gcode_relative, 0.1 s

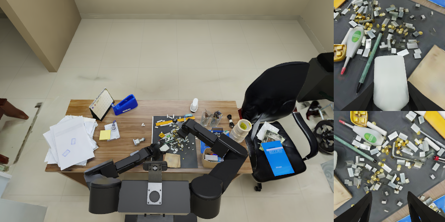R 453 -150 109, 13 17 -98, 79 -61 0, 50. L 358 -11 40, 43 -61 -66, -81 -59 2, 42. Camera -108 -45 1263, 54 0 -84, 1 -100 0

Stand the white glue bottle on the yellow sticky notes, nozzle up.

T1 G91 G1 X0.0 Y0.0 Z0.0 A0.0 B0.0 C0.0 S50.8
T2 G91 G1 X0.1 Y0.3 Z-0.1 A0.0 B-0.1 C0.1 S35.8
